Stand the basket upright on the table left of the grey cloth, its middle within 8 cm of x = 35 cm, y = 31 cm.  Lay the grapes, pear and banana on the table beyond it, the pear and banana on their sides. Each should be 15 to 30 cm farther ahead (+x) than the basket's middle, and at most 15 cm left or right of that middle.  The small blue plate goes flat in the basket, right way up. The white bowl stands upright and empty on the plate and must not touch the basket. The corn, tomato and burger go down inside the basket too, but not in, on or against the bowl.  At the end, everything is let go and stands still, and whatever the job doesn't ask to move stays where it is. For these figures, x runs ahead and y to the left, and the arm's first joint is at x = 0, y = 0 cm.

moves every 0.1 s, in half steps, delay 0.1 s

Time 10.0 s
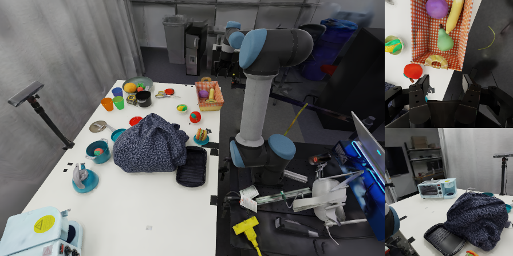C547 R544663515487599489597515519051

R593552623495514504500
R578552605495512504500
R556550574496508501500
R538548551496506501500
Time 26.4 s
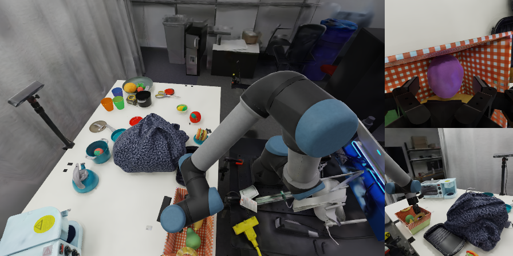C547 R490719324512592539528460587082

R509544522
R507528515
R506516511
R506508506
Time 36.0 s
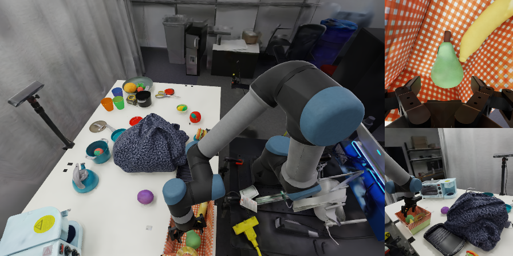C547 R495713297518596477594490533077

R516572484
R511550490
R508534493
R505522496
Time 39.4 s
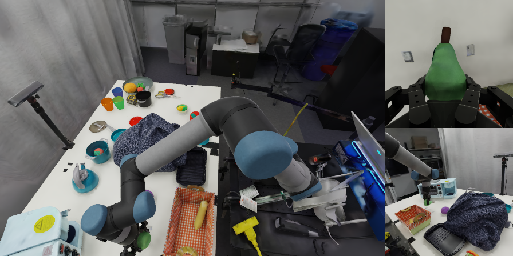C547 R446714293529596504522490597051

R469576489500478500490
R481552494500488500490
R490534495500494500490
R492520496
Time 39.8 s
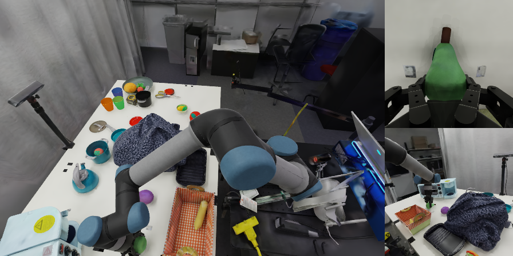C547 R442723292529596506513489599051

R495512497
R497506497
R497504497
R497504499
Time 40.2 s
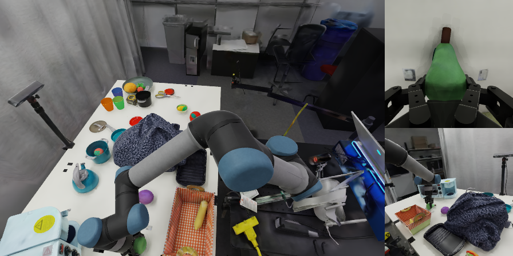C547 R442724292529595506513489599051

R497502499
hold
hold
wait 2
R502498499500500500522
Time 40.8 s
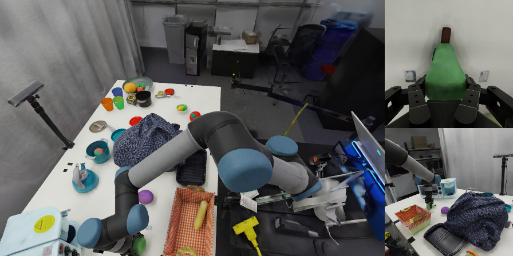C547 R442724292529596506513489599051

R502498499500500500522
R500498500500500500522
R500498500500500500522
R493470498500500500519
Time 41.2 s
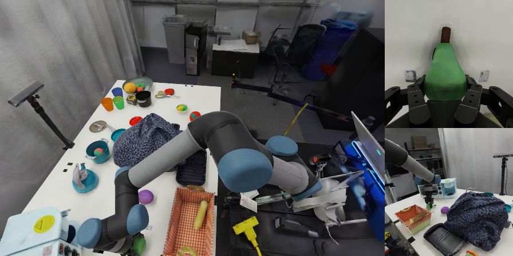C547 R442724292529596506513489599070

R484442497
R473392496498498501500
R463348495497496503500
R495334523486476509500
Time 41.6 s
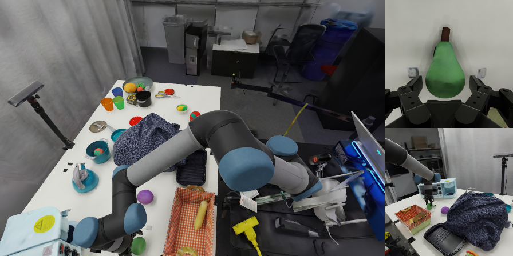C547 R440717291529595507512490599073

R529332549475458513500
R577366582461438517492
R618402604453424517492
R647434620446416516488
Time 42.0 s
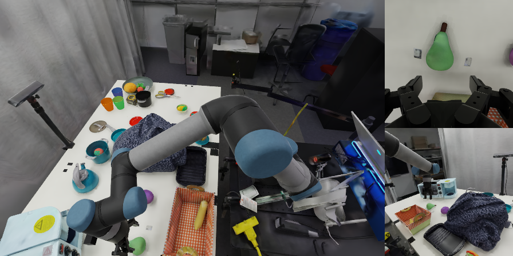C547 R443700296525597502498499600073

R664454627440412511488
R673466631439412505491
R675474630437414502492
R668478622442420496492
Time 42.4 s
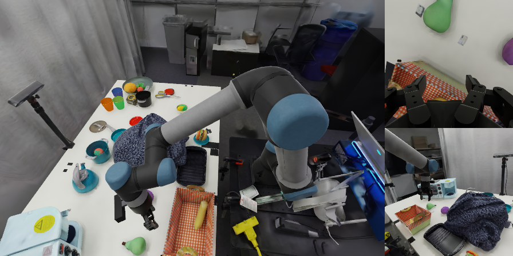C547 R464693313524596485458524588061

R659484612445426493493
R641490595455438490494
R623494580460446488495
R595502557472462490500
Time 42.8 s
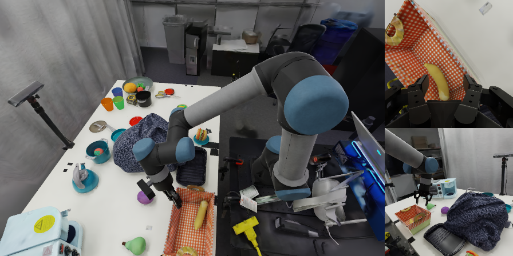C547 R480692325532591474438541567054

R574508539479472492500
R548508524487484494500
R530506513492490496500
R515502508496496499500
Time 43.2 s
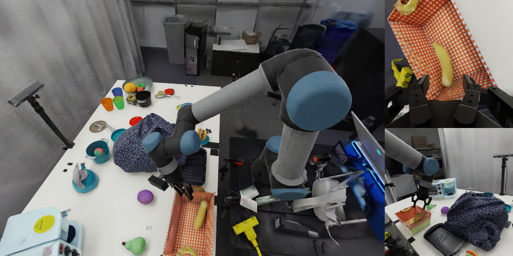C547 R490693331540587470431549553052

R508500504
R503498503
hold
hold
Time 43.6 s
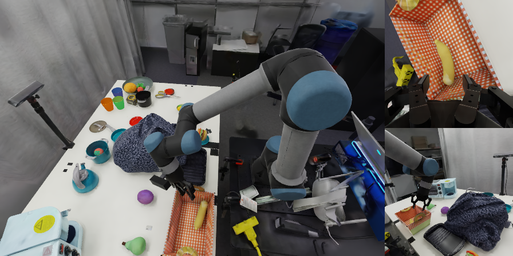C547 R491693331540587470431550552052

hold
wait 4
R503508478515492499500
R505516456530484501500
R517542448532482502500
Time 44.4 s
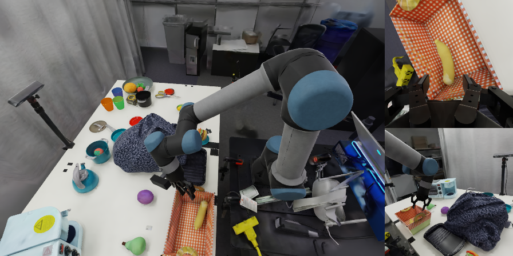C547 R491693331540587471430549552052

R527566447532482502500
R536586457523486501500
R544600467515492499500
R548608474508496499500
